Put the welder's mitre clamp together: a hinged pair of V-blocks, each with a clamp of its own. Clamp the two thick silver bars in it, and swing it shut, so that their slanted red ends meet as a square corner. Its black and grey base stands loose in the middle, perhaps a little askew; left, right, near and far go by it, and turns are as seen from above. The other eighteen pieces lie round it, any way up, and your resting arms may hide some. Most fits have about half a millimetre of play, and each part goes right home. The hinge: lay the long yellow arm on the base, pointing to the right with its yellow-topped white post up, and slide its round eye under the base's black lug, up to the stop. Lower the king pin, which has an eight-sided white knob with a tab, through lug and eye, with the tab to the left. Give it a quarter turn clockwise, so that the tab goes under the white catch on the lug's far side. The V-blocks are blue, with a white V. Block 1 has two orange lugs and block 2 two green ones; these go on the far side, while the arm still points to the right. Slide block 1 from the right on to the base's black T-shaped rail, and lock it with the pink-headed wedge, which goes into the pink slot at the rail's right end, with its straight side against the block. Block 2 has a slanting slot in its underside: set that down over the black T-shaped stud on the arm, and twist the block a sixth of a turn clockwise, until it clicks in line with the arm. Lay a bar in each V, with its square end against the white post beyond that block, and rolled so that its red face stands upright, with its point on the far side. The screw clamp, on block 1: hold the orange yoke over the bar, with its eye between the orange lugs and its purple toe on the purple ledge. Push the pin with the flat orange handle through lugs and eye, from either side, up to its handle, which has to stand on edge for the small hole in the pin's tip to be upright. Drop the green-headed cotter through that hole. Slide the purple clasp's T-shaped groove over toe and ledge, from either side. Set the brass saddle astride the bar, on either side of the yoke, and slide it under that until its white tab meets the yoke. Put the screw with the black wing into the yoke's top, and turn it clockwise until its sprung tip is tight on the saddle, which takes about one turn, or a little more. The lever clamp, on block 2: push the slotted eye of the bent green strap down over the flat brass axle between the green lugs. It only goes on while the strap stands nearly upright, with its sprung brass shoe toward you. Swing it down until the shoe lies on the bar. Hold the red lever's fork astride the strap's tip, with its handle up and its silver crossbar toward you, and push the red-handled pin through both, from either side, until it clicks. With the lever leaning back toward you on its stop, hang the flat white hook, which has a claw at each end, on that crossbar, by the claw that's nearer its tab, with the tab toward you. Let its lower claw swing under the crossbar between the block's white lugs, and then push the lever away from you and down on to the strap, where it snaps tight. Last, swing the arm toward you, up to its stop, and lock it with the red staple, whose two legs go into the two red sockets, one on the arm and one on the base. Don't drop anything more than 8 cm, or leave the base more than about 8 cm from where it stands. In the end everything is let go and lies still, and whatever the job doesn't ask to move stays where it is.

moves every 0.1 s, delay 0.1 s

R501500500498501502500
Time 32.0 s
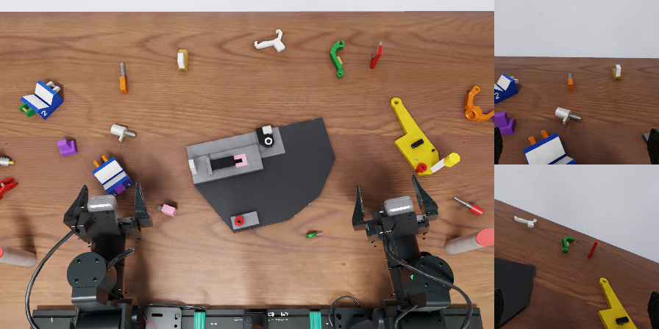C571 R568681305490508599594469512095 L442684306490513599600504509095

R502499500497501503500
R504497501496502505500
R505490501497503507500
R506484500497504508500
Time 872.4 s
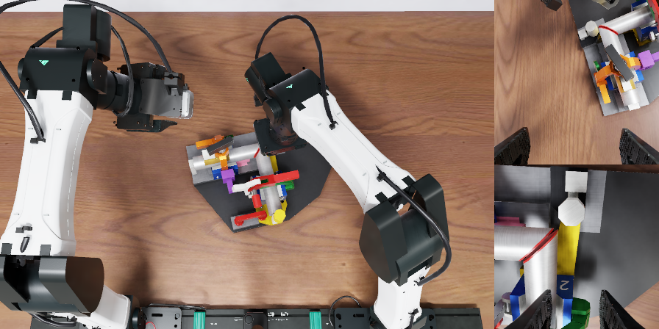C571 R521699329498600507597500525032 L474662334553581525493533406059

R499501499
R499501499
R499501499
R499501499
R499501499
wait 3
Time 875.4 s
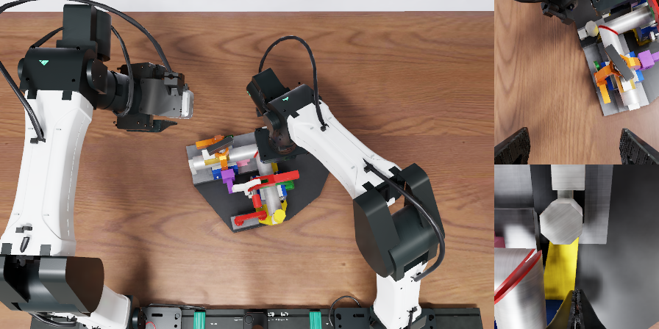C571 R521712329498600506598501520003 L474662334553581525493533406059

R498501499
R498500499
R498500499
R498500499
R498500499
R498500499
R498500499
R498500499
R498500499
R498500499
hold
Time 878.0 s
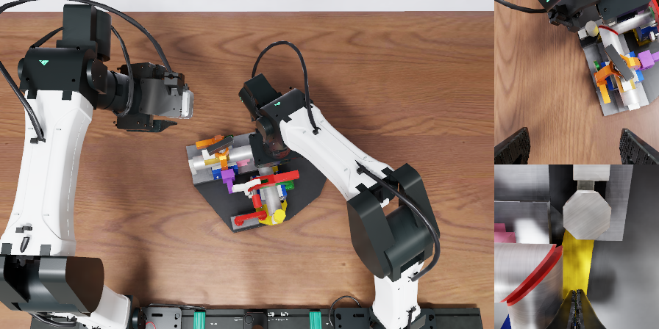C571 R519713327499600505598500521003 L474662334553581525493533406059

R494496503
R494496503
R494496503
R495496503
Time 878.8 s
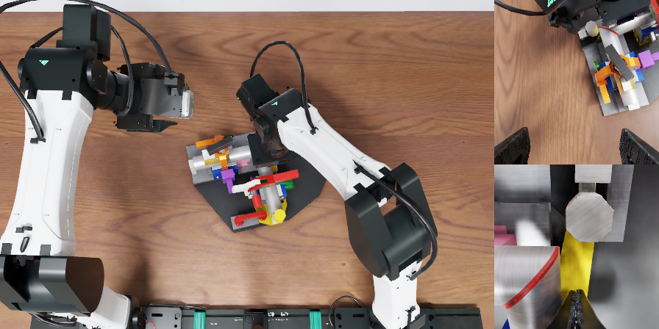C571 R518713327500600505598499521003 L474662334553581525493533406059

R497496502
R497496502
R497497502
R497497502
R497497502
R497497502
R497497502
R497497501
R497498501
R498498500
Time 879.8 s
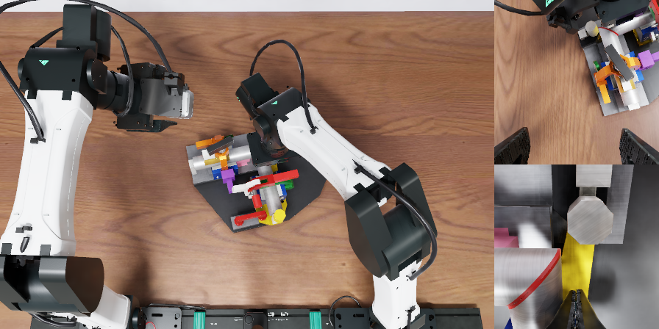C571 R518712328499600506598499521003 L474662334553581525493533406059

R498498500
R498498500
R498498500
R498498500
R498498500
R498498500
R503498501
R508498502501499501500
R513498503
R518498503
R520498500
R523498499
R525492500
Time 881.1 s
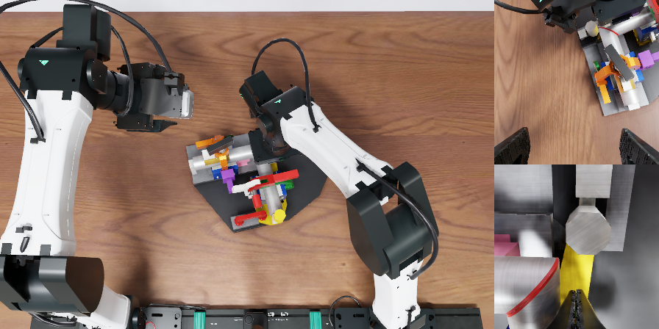C571 R519713329497600505598502522003 L474662334553581525493533406059

R524487500
R522475500501500498506
R519465500501499498506
R513453504503499499535
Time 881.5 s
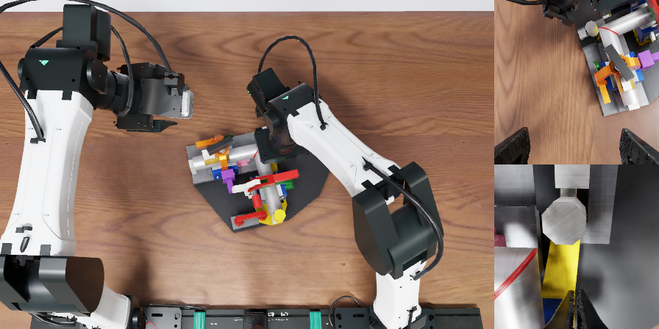C571 R522710327498600501598501522007 L474662334553581525493533406059

R507444508506500500533
R506446506506500500540
R506452505505500500531
R509468503504500499517
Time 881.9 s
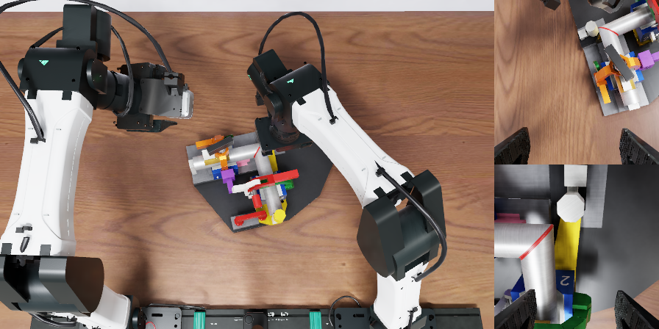C571 R521696329497600503597502522066 L474662334553581525493533406059

R510481503504501499500
R511490501503501498500
R512491500502501498500
R512491500
R512491500502500498500
R512491500502500498500
R512491500
R512491500502501498500
R512491500502501498500
R512491500502501498500
R512491500502501498500
R512491500502500498500
R509491500
R509491499
R509491500
R509491499
R509491499
R509491500
R509491500
R509492500
R509492500
R509491500
R509492499
R509492500
R509491500
R509492499
R509491500
R509492500
R509492500
R509492500
R509492499
R509492499
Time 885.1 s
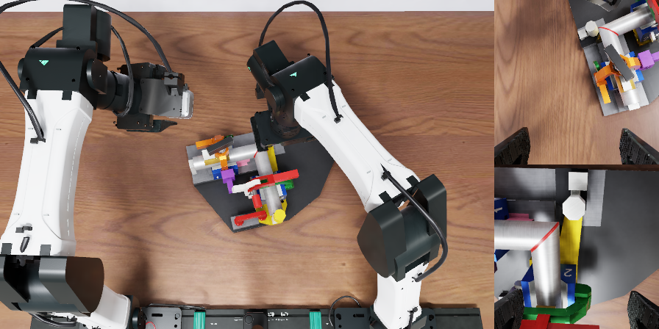C571 R521693329496600505597503522069 L474662334553581525493533406059

R508493500
R508496500
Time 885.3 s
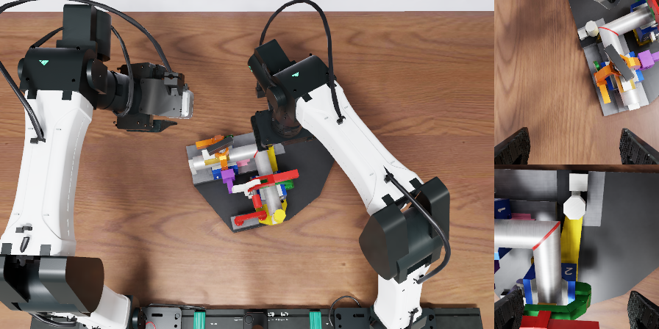C571 R521692329496600505597503522069 L474662334553581525493533406059

done
